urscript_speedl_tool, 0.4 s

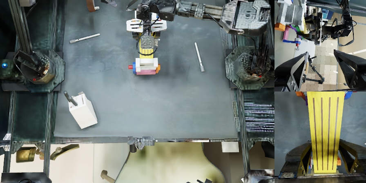R 27 905 394, 0 99 -17, -100 0 -2, 54. L -95 808 517, 65 0 -76, 14 -98 11, 63. Camera 1039, -1 98 18, 100 1 0

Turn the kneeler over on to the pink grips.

speedl(in_tool([-0.002, 0.002, 0.019, 0.01, 0.02, 0.01]), a=5) # right
rq_move(204) # right
speedl(in_tool([0.000, 0.000, 0.000, 0.00, 0.00, 0.00]), a=5) # left
rq_move(0) # left
